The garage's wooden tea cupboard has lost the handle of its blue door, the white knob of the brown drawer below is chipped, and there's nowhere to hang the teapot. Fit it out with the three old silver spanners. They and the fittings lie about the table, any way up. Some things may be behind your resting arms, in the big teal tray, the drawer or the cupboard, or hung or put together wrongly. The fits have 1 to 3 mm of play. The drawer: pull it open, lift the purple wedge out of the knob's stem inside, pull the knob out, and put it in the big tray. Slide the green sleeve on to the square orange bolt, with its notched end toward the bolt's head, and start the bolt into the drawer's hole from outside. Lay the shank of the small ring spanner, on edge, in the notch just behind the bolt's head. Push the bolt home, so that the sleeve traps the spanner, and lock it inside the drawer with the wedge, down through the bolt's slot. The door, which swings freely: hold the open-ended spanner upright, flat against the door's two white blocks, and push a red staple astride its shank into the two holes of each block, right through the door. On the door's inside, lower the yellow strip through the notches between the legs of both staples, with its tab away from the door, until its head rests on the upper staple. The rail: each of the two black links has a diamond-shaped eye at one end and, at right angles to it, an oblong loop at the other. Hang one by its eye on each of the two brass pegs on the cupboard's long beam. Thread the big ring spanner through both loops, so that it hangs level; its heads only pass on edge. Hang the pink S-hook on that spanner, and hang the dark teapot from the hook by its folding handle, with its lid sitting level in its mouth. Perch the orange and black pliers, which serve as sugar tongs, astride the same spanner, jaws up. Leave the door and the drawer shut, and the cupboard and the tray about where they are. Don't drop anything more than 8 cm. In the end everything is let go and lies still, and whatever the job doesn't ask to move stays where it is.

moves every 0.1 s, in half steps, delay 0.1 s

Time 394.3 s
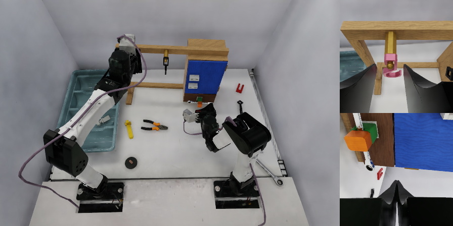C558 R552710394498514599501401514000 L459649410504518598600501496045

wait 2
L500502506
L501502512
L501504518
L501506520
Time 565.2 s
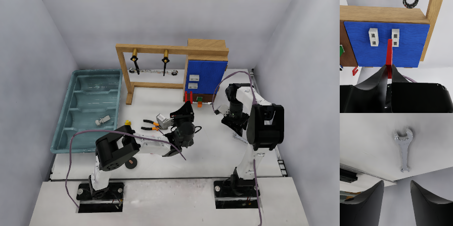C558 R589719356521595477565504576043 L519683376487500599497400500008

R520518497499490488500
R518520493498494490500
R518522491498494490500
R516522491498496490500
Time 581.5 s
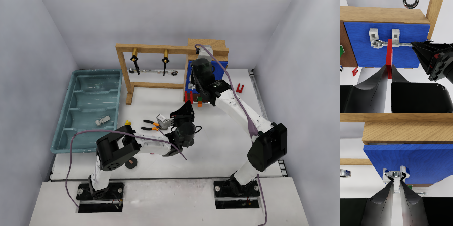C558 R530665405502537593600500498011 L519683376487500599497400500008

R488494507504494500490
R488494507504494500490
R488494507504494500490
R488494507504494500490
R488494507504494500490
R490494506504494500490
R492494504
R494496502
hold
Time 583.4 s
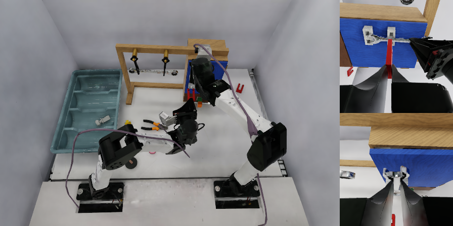C558 R529664406499535594600500500011 L522680378486499599494400498008

L513506525496502506493
R502504498 L517502525498502506493
R502504498 L515504525
R502504498 L515504523
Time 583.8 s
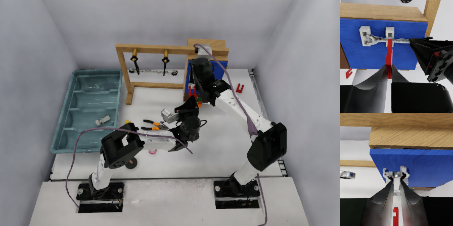C558 R529664406499535594600500501011 L524679381485499599495400499008

R502504498 L515504523498502506493
R502504498 L515500523498502506493
R502504498 L513502519496502506493
R502504498 L509506516496502506493
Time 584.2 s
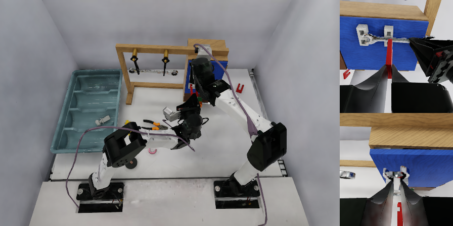C558 R529664406499535594600500501011 L526678383485499599494400498008

R502504498 L505508512496502506493
R502504498 L502510510498504504493
R502504498 L502508510
R502504498 L502508510
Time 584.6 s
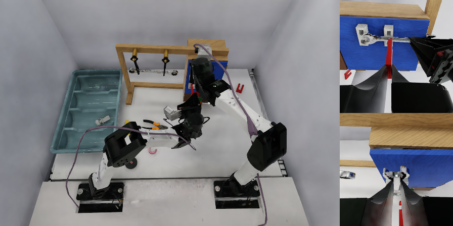C558 R529664406499535594600500501011 L526678384485500599496400499008

R502504498 L500508510
L500508508
L500508508
L500508508
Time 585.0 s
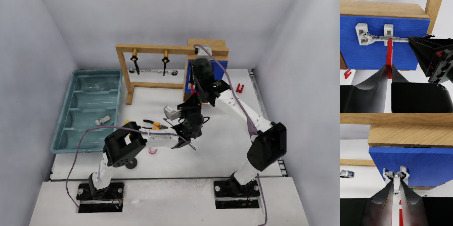C558 R529665406500536593600500501011 L526678384486500599496400499008

L500508508
L500508508
L500508508
L500506506
L500506502
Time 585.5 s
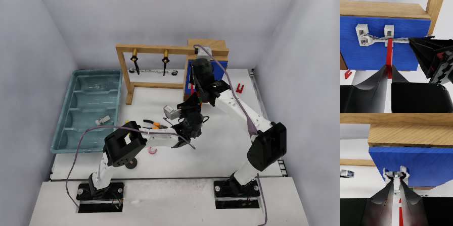C558 R529665406500536593600500501011 L526679385486500599496400499008

hold
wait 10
L500502506
L501502512
L501500518
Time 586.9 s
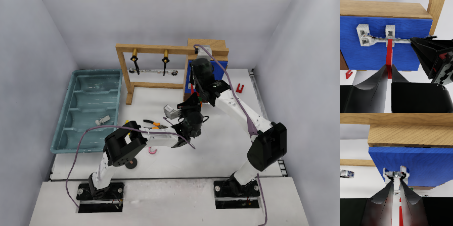C558 R529665406500536593600500500011 L526679385487500599497400500008

L501500524
L503496526
L507490526
L509484520
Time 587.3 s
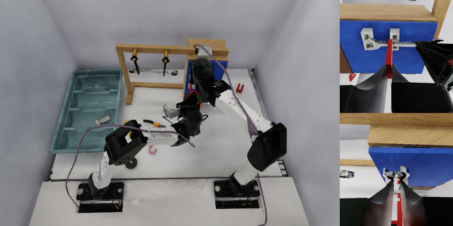C558 R529664406500536593600500500011 L526682388486501599499400501008

L509484514
L508484508
L506484506
L506484506
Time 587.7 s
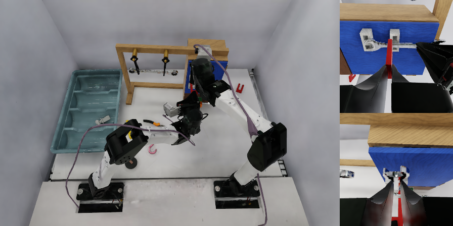C558 R529664406500536593600500500011 L526681389486501599499400501008

L506484506
L506484506
L506484506
L506484506
L504486506
L502490504
L500496504
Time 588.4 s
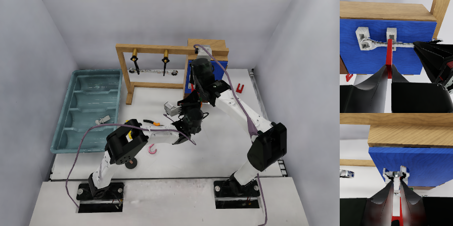C558 R529664406500536593600500500011 L527680389487500599497400500008

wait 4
L500500504
L500500508
L500500510
L501500512
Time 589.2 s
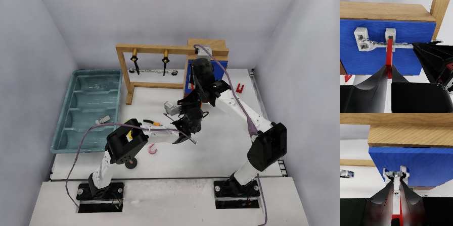C558 R529664406500536593600500500011 L527680390487500599497400500008

L500498510
L500498510
L500498510
L501500512
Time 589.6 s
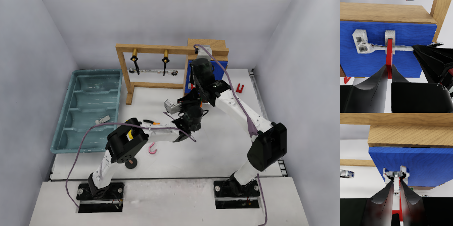C558 R529664406500536593600500500011 L527679392486500599497400500008

L501500512
L501500514
L501498516
L501498516
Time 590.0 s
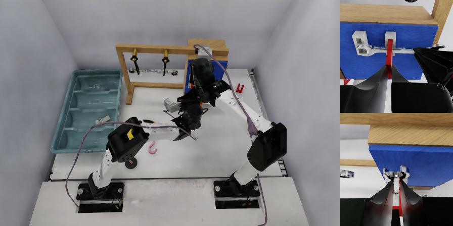C558 R529664406500536593600500500011 L527680394486500599497400500008

L503498512
L503498512
L503498514
L501498514
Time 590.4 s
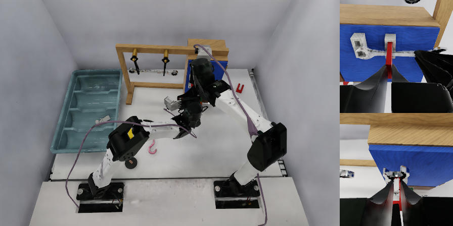C558 R529664406500536593600500500011 L527679397486500599497400500008

L501498516
L501498516
L503498514
L501498514
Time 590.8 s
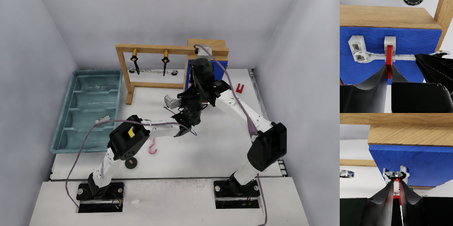C558 R529664406500536593600500500011 L527679399486500599497400500008

L501498514
L501498512
L501498514
L501498514
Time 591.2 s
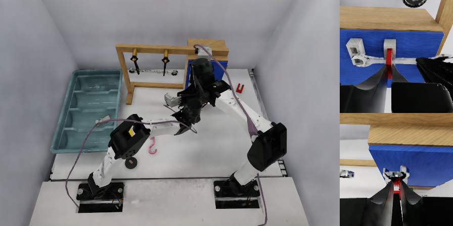C558 R529664406500536593600500500011 L527679402486500599497400500008

L503498514
L503498512
L500498510
L500498506
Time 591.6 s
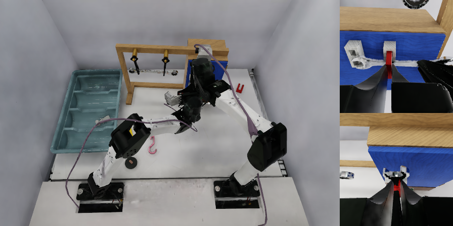C558 R529664406500535594600500500011 L527679403486501599497400500008

R498504496 L500498506
R500504498 L500500506
R500504498 L500500506
L500498506
R500504498 L500498506
R500504498 L500498506
L500500506
R500504498 L500498506
L500498504
L500500506
L500498506
L500498504
L500498504
L500498504
L500500506
L500500504
L500498504
L500498504
L500498506
L500498504
L500498504
L500498504
L500500504
L500498504502500498514
L500498504502500498512
L500498504502500498511
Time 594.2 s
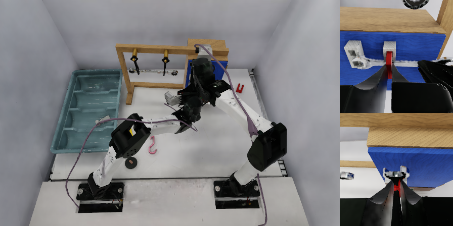C558 R529664406500536593600500500011 L527679404486501599497400500013

R500494504
R500494504
R500494502
R498494502
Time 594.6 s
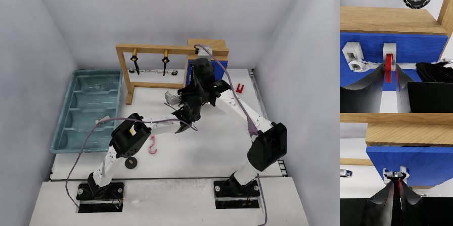C558 R529665406500536593600500500011 L527680404487500599497400500019

R498494502
R500494502 L501500484
R500494504 L503500468
R500494504 L503502442
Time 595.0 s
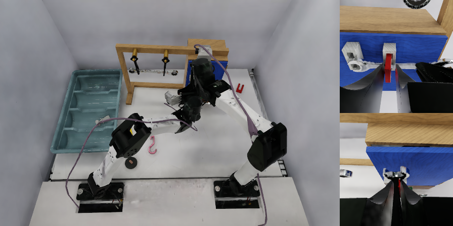C558 R529665406500537593600500500011 L527679404487500599496400499019

R500494504 L504508418
R498492504 L478512409
R498488506506502502490 L454504412
R498484508508502504490 L435508429496496504500
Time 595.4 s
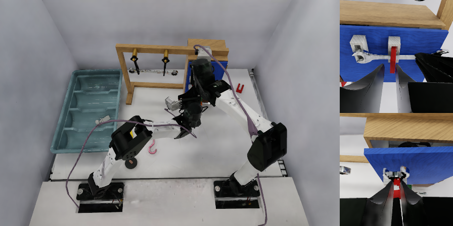C558 R530666405500539592600499501011 L528682396488500599495400499020

R498484508508502504490 L434500449
R498484510508502504490 L442488461
R498484510508502504490 L450484466504496496500
R498484508508502504490 L457486472504496496500
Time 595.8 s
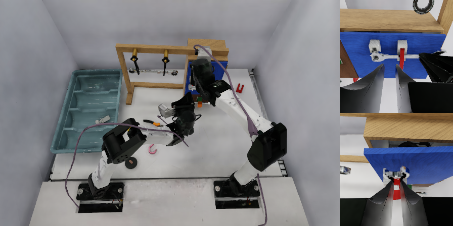C558 R530666405500539592600498501011 L520686390488501599498400501020

R498484508508502504490 L461488476
R498484508508502504490 L463488478
R498484510508502504490 L463486480
R498484508508502504490 L463484482
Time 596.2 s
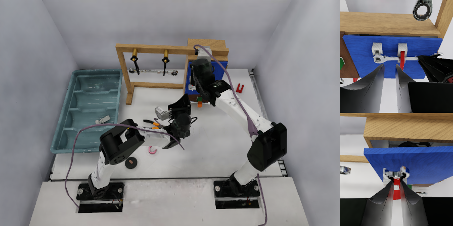C558 R530666405500539592600498501011 L517687388488500599496400500020

R498484508508502504490 L465486482
R498484510508502504490 L469488483
R498484508508502504490 L475490485
R498484508508502504490 L479488487
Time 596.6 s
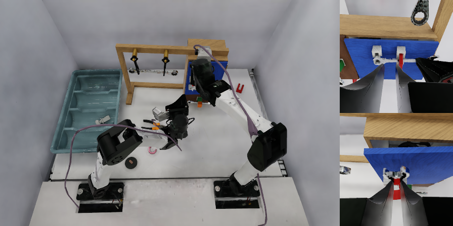C558 R530666405500539592600498501011 L514686387488500599495400499020

R498484508508502504490 L481488487
R498484508508502504490 L481488487
R498484508508502504490 L481490487
R498484508508502504490 L481490487
R498484508508502504490 L481490487
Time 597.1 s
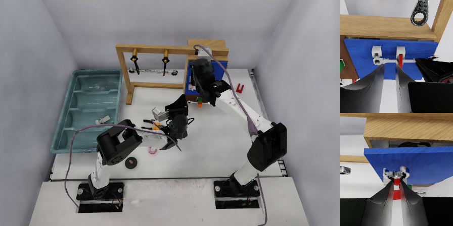C558 R530666405500538592600499501011 L514686387488499599495400499020

R498488506506502504490 L481490487
R498492504 L481488487
R500496502 L485488489
L492492492
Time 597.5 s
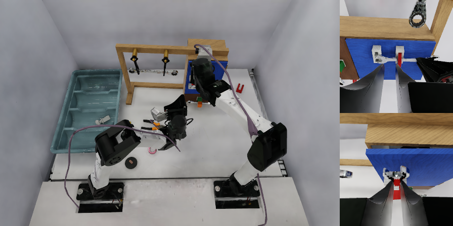C558 R530665406500536593600500500011 L512685386487499599495400499020

L496504496
L498508496
L498508496
L498508496
L498508496
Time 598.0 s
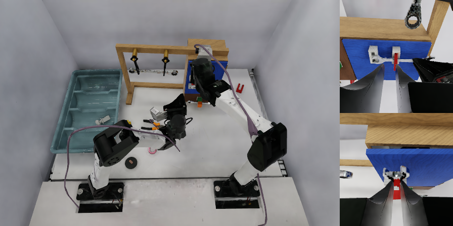C558 R530665406500536593600500500011 L512684386487499599495400498020

L498508496
L500508496
L500506496
L502504496
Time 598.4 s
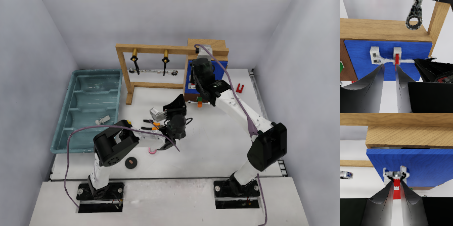C558 R530664406500535594600500500011 L511684386486499599496400499020

L502502496
L502502498
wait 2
L504500496
R498506500 L504500498
R498512500 L504500498
R500514500
R500518500
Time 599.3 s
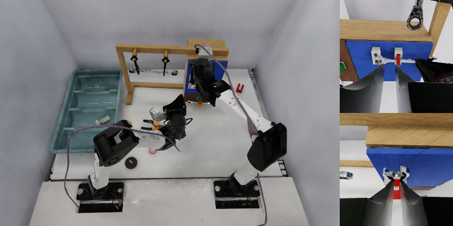C558 R529665406500535594600500500011 L511685386486500599497400499020

R500518500
R500514500
R500516500
R500516498
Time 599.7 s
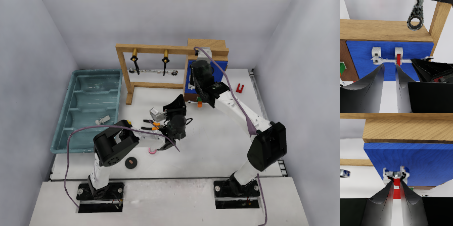C558 R529667406500536593600500500011 L511685386486500599497400499020

R500514498
R500514498
R500514498
R500512498
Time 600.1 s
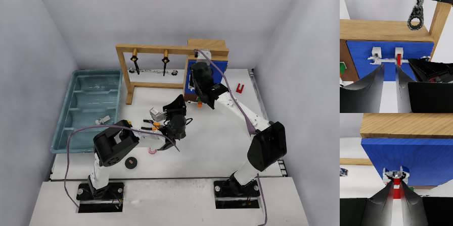C558 R529670406500536593600500500011 L511685386486500599497400499020

R500514498
R502514498
R502512498
R502508498
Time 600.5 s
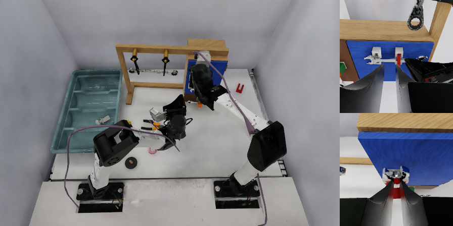C558 R529672407500536593600500500011 L511685386486500599497400499020

hold
hold
hold
R502500498500500498532
R502500498500500498532
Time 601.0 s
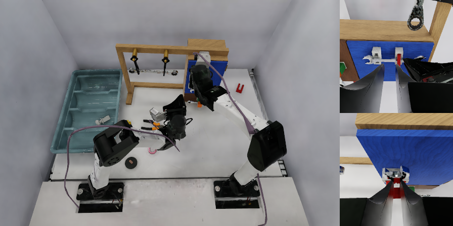C558 R529673406500535594600500500012 L511685386486500599497400499020

R502500498500500498529
R502504498
R502508498
R500512498
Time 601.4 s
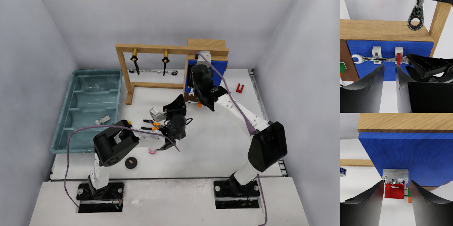C558 R529671407500534594600501500042 L511685386486500599497400499020

R500512496
R500512496
R500512496
R499502484
R499490472
R500470448
R499454426494498498500
R499466438494500498500
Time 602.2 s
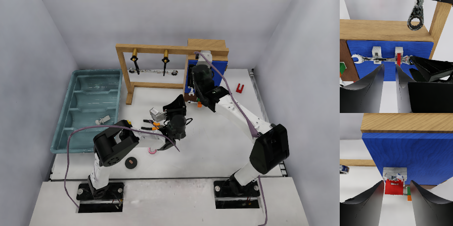C558 R529668403500533594600501500042 L511685386486500599497400499020

R500484462492500498500
R501504486492502496500
R498516496490502496500
R496512500492502498500
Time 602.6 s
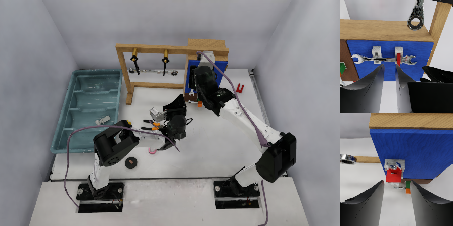C558 R530663397500533594600501500042 L511685386486500599497400499020

R494510500494500498500
R492508502
R492506502
R492506502
R492506502
R492506502
R492506502
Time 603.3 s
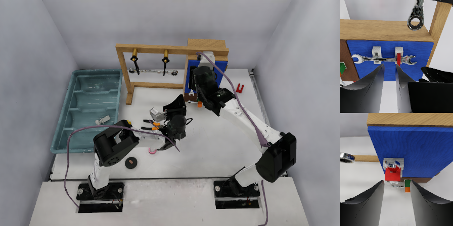C558 R530663397500534594600500500042 L511685386486500599497400499020

R492506502
R492508502
R494510500
R496508500
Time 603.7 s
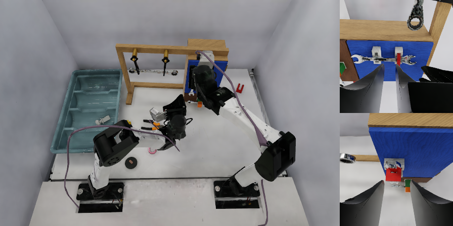C558 R530664397500535594600500500042 L511685386486500599497400499020

hold
hold
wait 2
R498506500509504516494
R498514498517508529494
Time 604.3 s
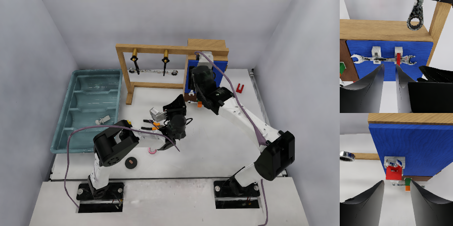C558 R530664397501536593600500500042 L511685386486500599497400499020

R498524496524510541489
R502524492528512547493
R500502494537514554489
R498488496541514558493
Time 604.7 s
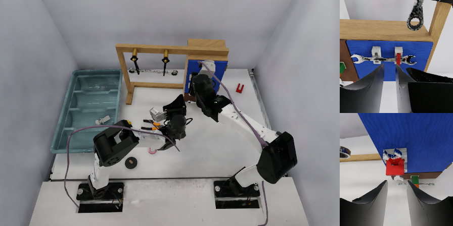C558 R529673396500532595599513495030 L511685386486500599497400499020

R498486498543514560489
R500488498543514560493
R502490496543514560489
R504490494543514560493
